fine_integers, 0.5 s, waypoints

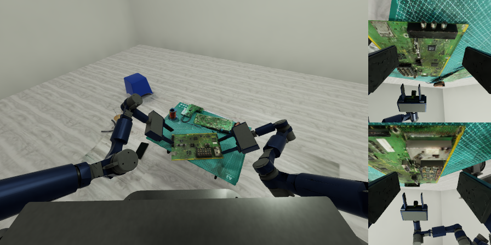R 506 -226 70, -3 81 -58, -100 -4 0, 75. L 583 70 73, 3 -62 -78, 100 5 0, 86. Base. Camera 118 -4 690, 68 -1 -73, -2 -100 0
50581,-22616,7041,-16891,16257,8653,7504,58276,6968,7310,17822,18755,-6247,8600,0,0,0

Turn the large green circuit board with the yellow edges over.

50792,-22403,7086,-16874,16137,8621,7518,58534,7068,7107,17834,18738,-6152,8600,-22,15,0
